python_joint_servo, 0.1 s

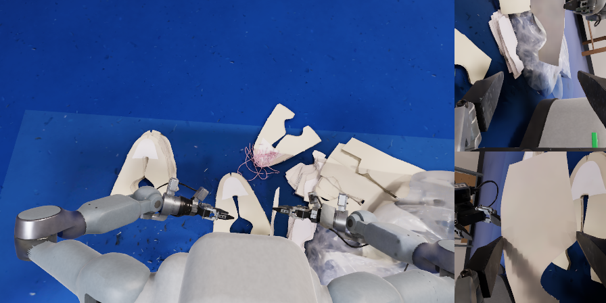R joints -26 27 -70 80 100 -5 -50, 294 -149 200, 18 92 -36, 27 -39 -88, 72. L joints 31 -34 60 -88 -89 15 40, 251 24 218, -5 -93 -35, -36 -31 88, 69. Camera 61 27 1447, 33 2 -94, 7 -100 1
right.servo_j([-0.447, 0.478, -1.225, 1.391, 1.740, -0.093, -0.872])
right.gripper.move(0.072)
left.servo_j([0.534, -0.598, 1.041, -1.538, -1.552, 0.268, 0.699])
left.gripper.move(0.069)

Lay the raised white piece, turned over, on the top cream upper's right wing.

right.servo_j([-0.507, 0.618, -1.203, 1.217, 1.789, -0.036, -1.099])
right.gripper.move(0.068)
left.servo_j([0.547, -0.773, 1.009, -1.281, -1.471, 0.213, 0.996])
left.gripper.move(0.063)
